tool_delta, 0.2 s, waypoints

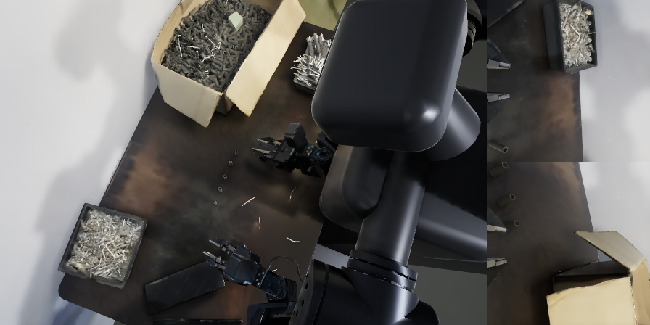R 48 891 276, -79 48 37, 49 15 86, 27. L -79 831 -14, -78 49 39, 45 0 89, 26. Camera 953, 0 97 25, 100 0 0

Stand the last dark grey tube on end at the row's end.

R498527475495490512501 L500500500500500500501
